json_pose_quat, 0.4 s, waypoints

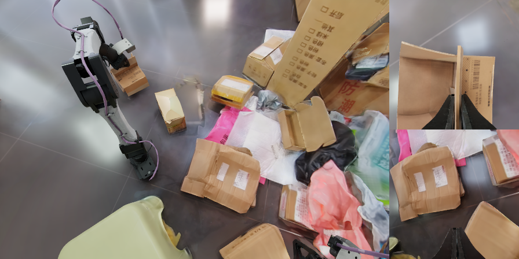R 251 -213 292, 36 49 -79, 39 -85 -35, 0. L 151 688 184, 46 17 -87, 16 -98 -10, 5. Camera 76 -18 810, 23 36 -90, 84 -54 0
{"right": {"position": [0.251, -0.213, 0.292], "rotation": [0.226, -0.934, -0.154, -0.229], "gripper": 0.000}, "left": {"position": [0.151, 0.688, 0.184], "rotation": [0.070, -0.966, -0.066, -0.241], "gripper": 0.005}}

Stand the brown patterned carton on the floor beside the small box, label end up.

{"right": {"rotation": [0.226, -0.934, -0.154, -0.230]}, "left": {"position": [0.159, 0.597, 0.137], "rotation": [0.069, -0.970, -0.077, -0.221], "gripper": 0.002}}
